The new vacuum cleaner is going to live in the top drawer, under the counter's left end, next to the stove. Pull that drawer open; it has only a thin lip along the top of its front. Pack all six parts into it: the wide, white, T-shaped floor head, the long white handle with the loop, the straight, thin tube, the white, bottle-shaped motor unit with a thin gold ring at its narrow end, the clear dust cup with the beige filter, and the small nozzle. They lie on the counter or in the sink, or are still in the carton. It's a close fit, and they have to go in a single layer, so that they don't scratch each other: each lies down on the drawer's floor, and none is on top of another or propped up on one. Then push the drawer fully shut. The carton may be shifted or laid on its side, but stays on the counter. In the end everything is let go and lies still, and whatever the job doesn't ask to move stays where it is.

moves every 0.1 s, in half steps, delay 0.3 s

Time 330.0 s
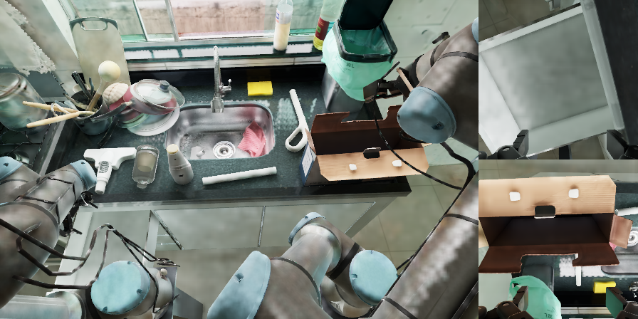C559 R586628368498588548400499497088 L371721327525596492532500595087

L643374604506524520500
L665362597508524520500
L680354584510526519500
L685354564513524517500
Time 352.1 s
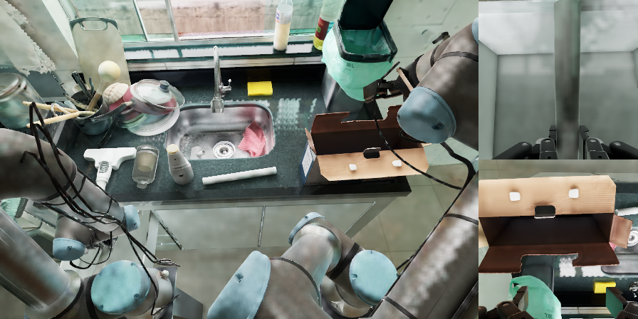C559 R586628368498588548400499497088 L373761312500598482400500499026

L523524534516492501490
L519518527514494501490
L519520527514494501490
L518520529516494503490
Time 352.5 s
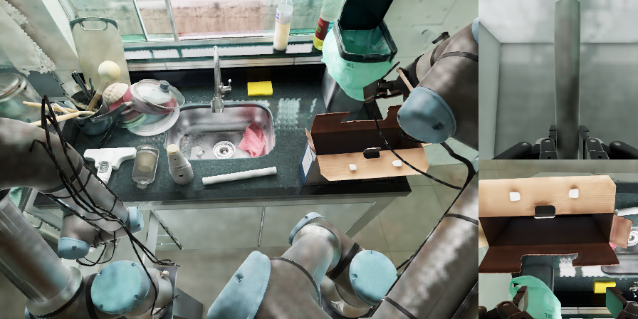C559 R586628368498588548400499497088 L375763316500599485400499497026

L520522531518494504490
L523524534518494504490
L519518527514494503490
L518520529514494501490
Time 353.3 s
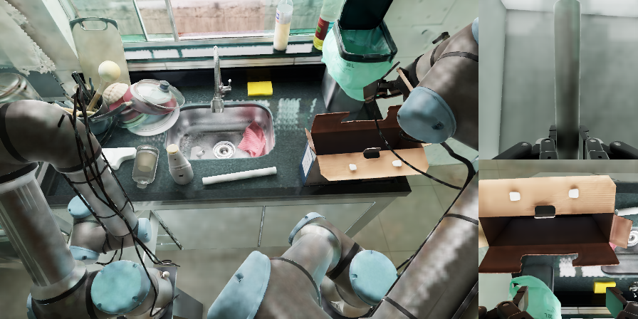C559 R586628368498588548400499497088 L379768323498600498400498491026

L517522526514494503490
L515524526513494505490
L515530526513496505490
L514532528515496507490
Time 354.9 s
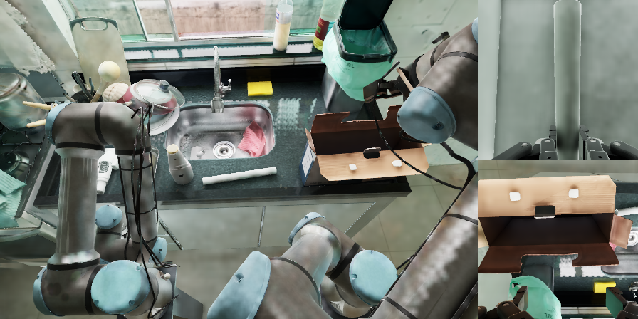C559 R586628368498588548400499497088 L384783332488599512402490485026

L500502502500500500513
L500502502500500500513
L500500502500500500511
hold
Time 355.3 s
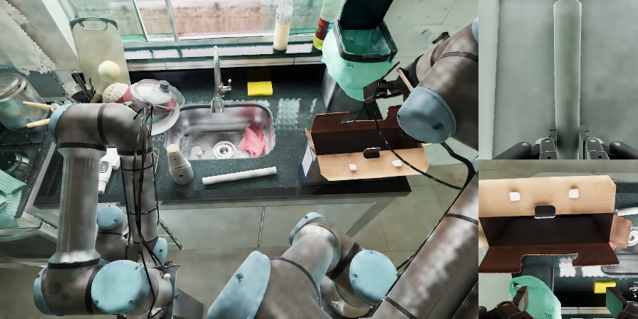C559 R586628368498588548400499497088 L384784333488598512402490485027

hold
hold
hold
hold
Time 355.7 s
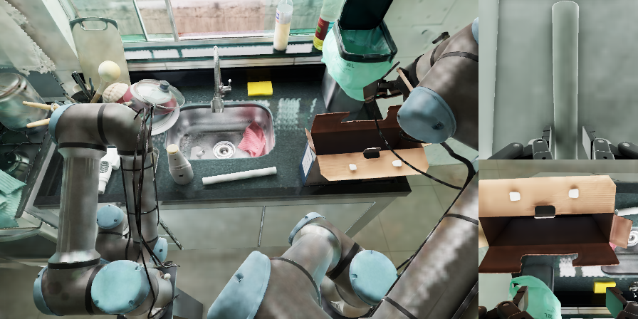C559 R586628368498588548400499497088 L384784333488598512402490486039

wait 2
L502488498
L503476497
L503472495
L506464493
L506460493
L506458493
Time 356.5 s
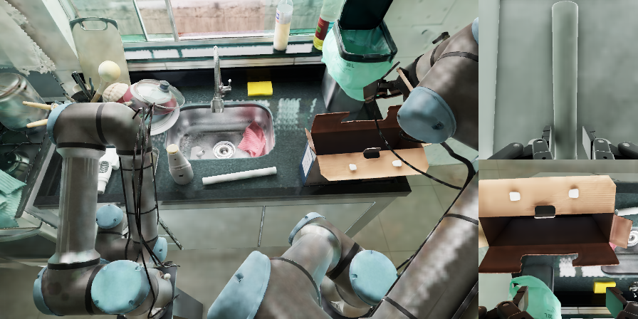C559 R586628368498588548400499497088 L384783333488598513402490485039

L506454493
L506452493
L506452491
L506464493
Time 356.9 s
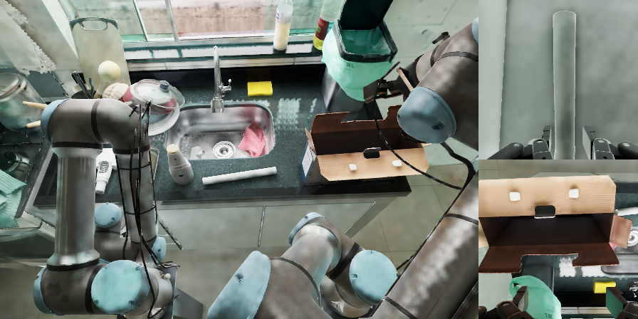C559 R586628368498588548400499497088 L385778332488598513402490485039

L503476495
L503488497
L500494498
hold
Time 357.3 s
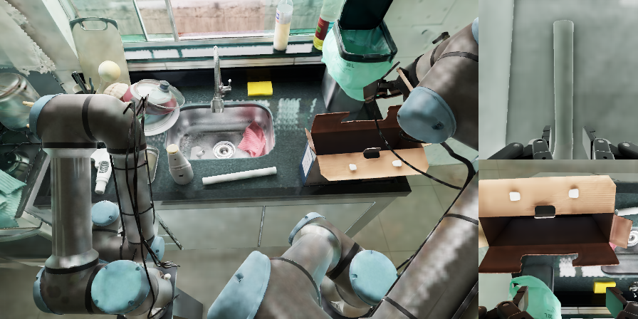C559 R586628368498588548400499497088 L385773332488598513402490485039

hold
hold
hold
hold
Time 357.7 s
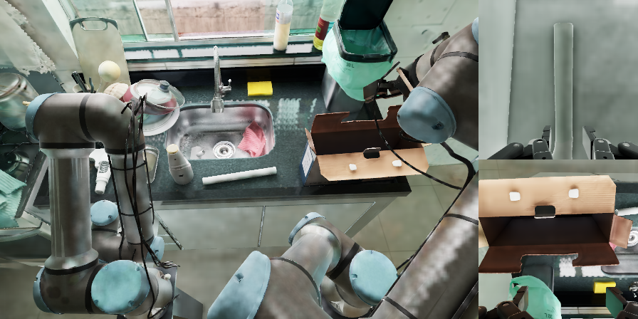C559 R586628368498588548400499497088 L386772331488598513402490485039

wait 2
L498496500498502500500
L494490499498506500500
L488482497496510501500
L482474496494514501500
L477466495492518500500
L471458492492522498500
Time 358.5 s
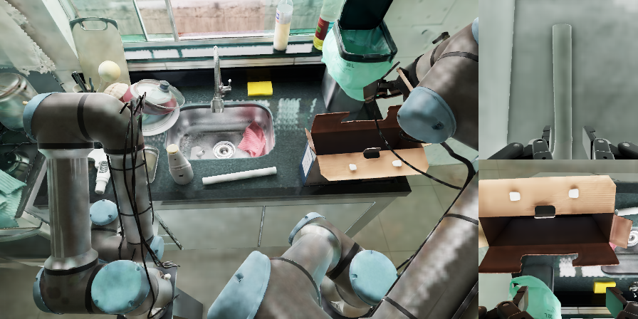C559 R586628368498588548400499497088 L385771331488599512401489487039

L468450487490524498500
L463440480490528498500
L461432473491530496500
L461426465491532496500
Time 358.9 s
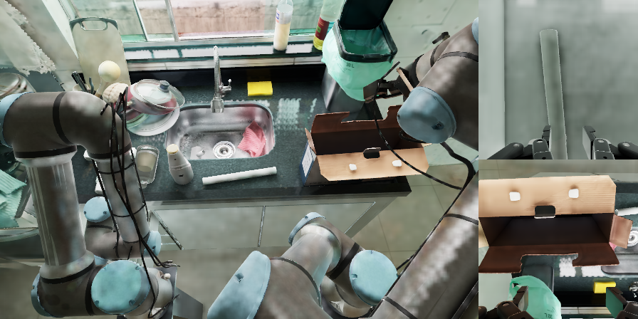C559 R586628368498588548400499497088 L383767330488599510401489494039

L460420457489534496500
L462416447489536494500
L466414439491536494500
L470412432491536494500
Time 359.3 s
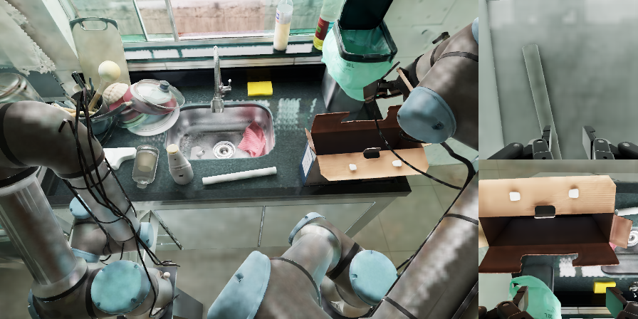C559 R586628368498588548400499497088 L378759327491599506401490508039

L475412425493534492500
L482416421493532492500
L487420417493532492500
L493426419495530493500
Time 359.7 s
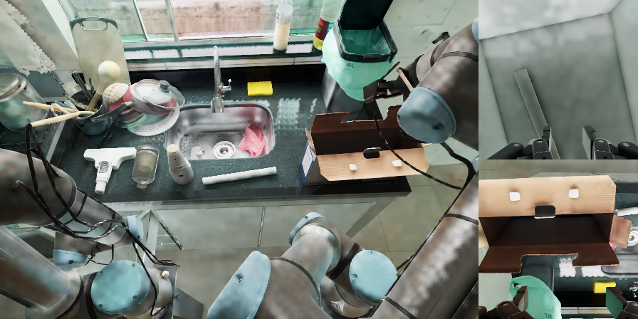C559 R586628368498588548400499497088 L374750320494600503403493522039

L498434422495528493500
L501442429497524493500
L503452437497520493500
L505460450499516496500
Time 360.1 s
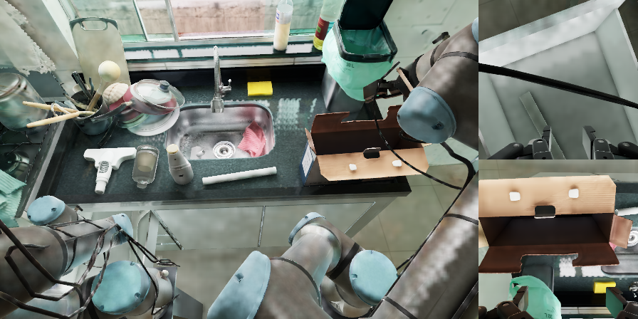C559 R586628368498588548400499497088 L372740311497600501406497535039

L504472464499512496500
L503482478500508498500
L503488488
L501494494
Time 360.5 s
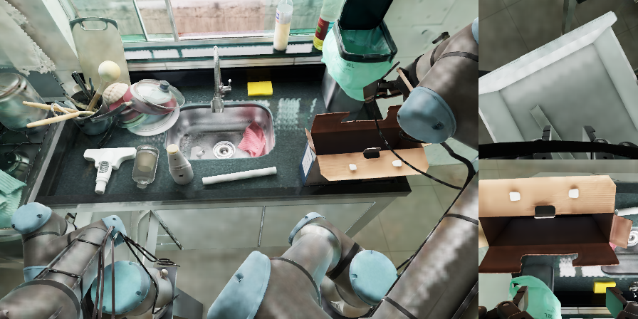C559 R586628368498588548400499497088 L372734303499600500410499543039

L500496498
hold
hold
hold
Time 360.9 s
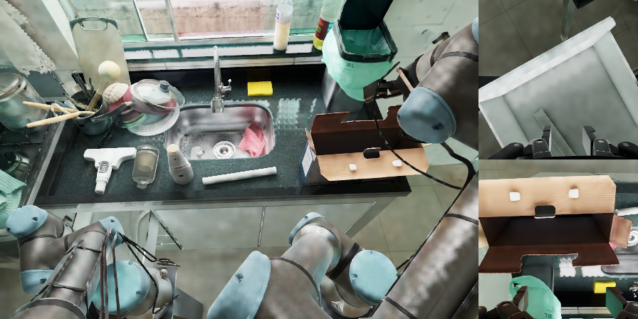C559 R586628368498588548400499497088 L373732300500600500411500546039

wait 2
L501498506
L505490524500504500500
L511478552500510500500
L523462583500518500500
L539446615500526500500
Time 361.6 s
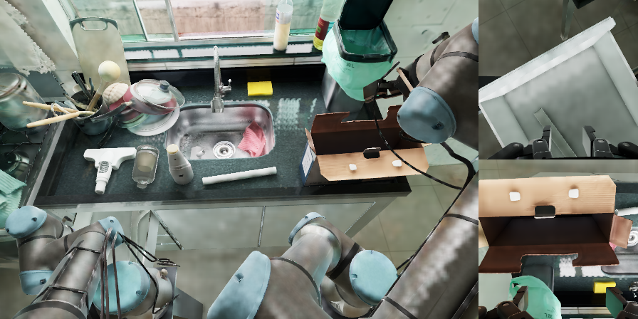C559 R586628368498588548400499497088 L373732300500600500411500546039

L561428644500534500500
L587410664500542500500
L617394677500548500500
L650380680500552500500
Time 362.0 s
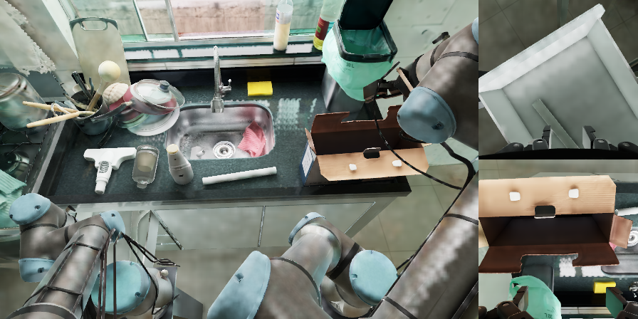C559 R586628368498588548400499497088 L375728309500600500414500551039

L626404636500542500500
L651394627500544500500
L674384611500546500500
L705368601500552500500
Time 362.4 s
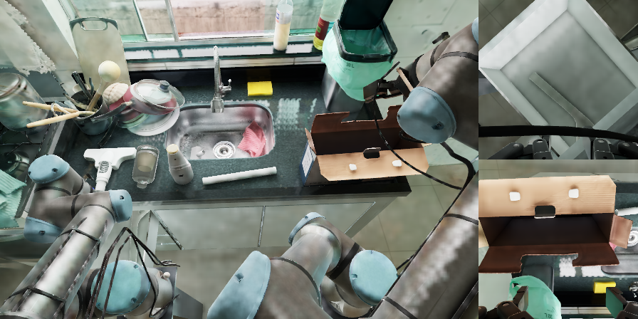C559 R586628368498588548400499497088 L387717330500600500425500566039

L670392575500542500500
L686384556500544500500
L695380536500544500500
L711370517500548500500
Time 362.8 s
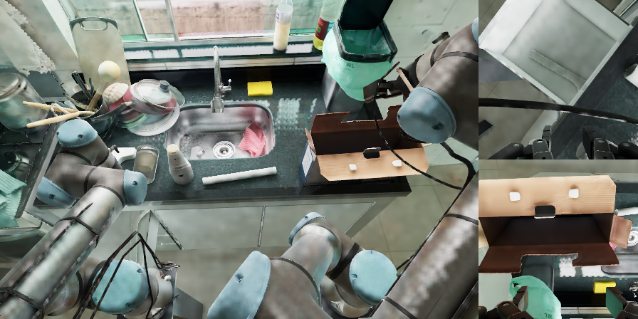C559 R586628368498588548400499497088 L410701346500600500441500581039

L717364498500550500500
L707366477500548500500
L686376462500544500500
L657392454500538500500
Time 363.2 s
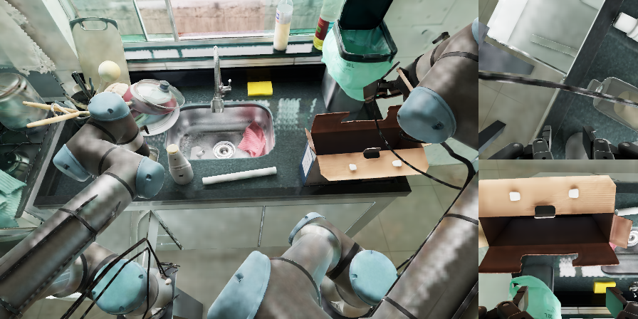C559 R586628368498588548400499497088 L429689350500600500455500589039

L625412453500532500500
L590436462500524500500
L557458473500514500500
L532476484500508500500
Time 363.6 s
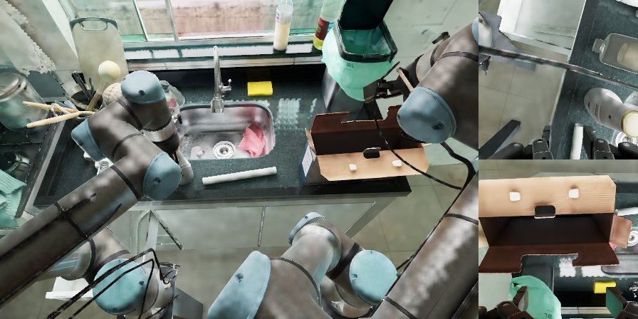C559 R586628368498588548400499497088 L452674347500600500472500596039

L516488491
L509494496
L505496497
hold
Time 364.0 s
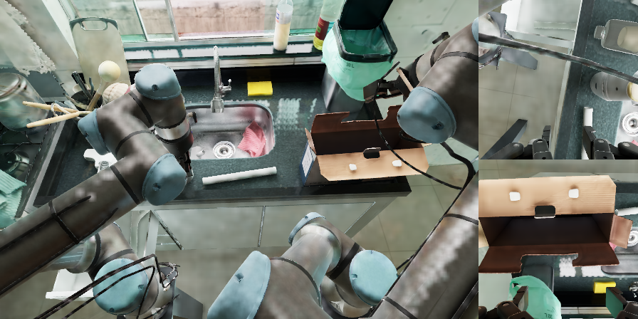C559 R586628368498588548400499497088 L461668343500600500479500598039

hold
hold
hold
hold
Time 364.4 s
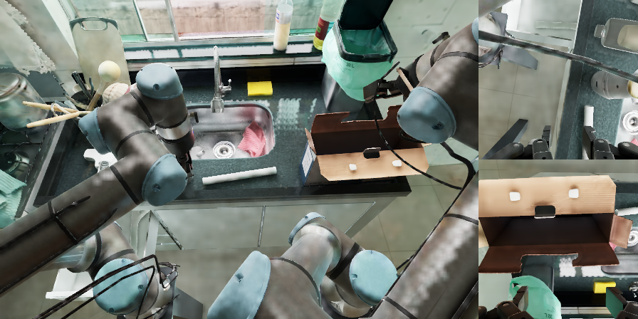C559 R586628368498588548400499497088 L461667343500600500480500598039

L497506505499500506500
L493522515496500520500
L485542532494502540500
L477564548490504563500
L472580565490510586500
L468586581488516602500
L472586592490524614500
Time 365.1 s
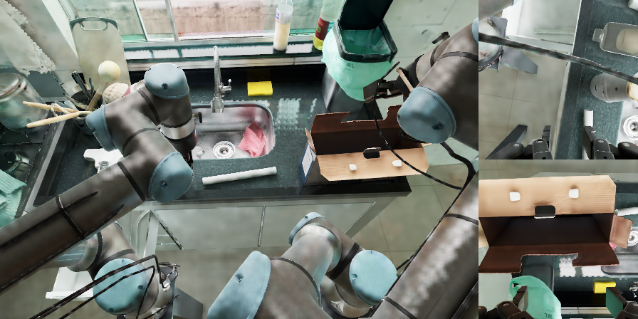C559 R586628368498588548400499497088 L461669344493600498480500598039

L480580600491532619500
L492572603492538615500
L505564599494540605500
L514552589495538589500
